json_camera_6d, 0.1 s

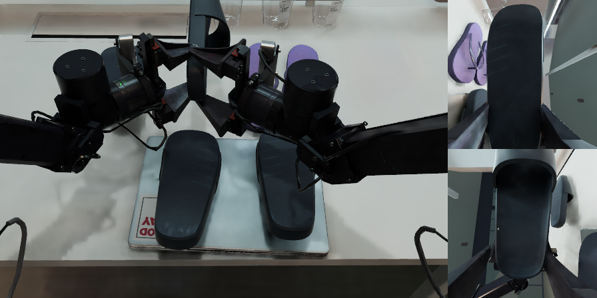R -39 -110 664, -83 -44 34, -1 62 79, 87. L -43 -129 692, 80 -45 39, 2 -63 -78, 70. Camera 674, 1 -62 -79
{"right": {"position": [-0.039, -0.110, 0.664], "rotation": [0.555, -0.651, 0.518, -0.011, 0.617, 0.787], "gripper": 0.087}, "left": {"position": [-0.043, -0.129, 0.692], "rotation": [-0.596, -0.629, 0.499, 0.017, -0.631, -0.775], "gripper": 0.070}}

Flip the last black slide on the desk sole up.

{"right": {"position": [-0.033, -0.105, 0.666], "rotation": [0.556, -0.645, 0.525, -0.005, 0.629, 0.777], "gripper": 0.088}, "left": {"position": [-0.046, -0.132, 0.690], "rotation": [-0.596, -0.639, 0.486, 0.016, -0.615, -0.788], "gripper": 0.029}}
